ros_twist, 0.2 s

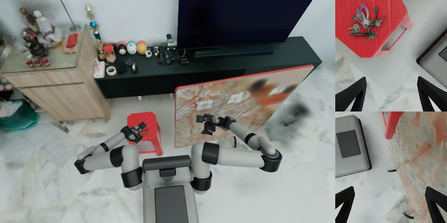R 322 -265 410, 16 41 -90, 97 -22 8, 89. L 360 204 262, 28 -10 -95, -75 -64 -15, 64. Camera -158 6 1463, 51 -4 -86, -8 -100 -1

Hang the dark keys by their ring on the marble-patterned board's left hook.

right_twist: {linear: {x: 0.025, y: -0.086, z: 0.063}, angular: {x: 0.42, y: -0.16, z: -0.20}}
right_gripper: {position: 0.089}
left_twist: {linear: {x: 0.048, y: 0.016, z: -0.102}, angular: {x: -0.21, y: -0.19, z: 0.65}}
left_gripper: {position: 0.055}
